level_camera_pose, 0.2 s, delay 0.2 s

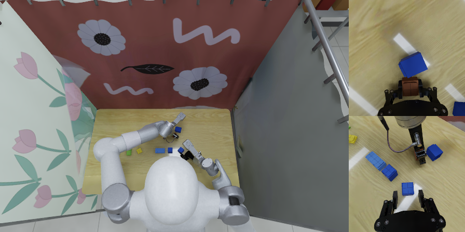R 56 1197 289, -50 70 51, 71 -1 70, 43. L -15 1270 428, 15 97 21, 81 0 -59, 31. Camera 1288, -1 91 41, 100 1 0
R514799322450570551571499570043 L496817357515597521581500441031

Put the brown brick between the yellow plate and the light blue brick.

R514797322450570551571500570045 L496816357515597521581500441017
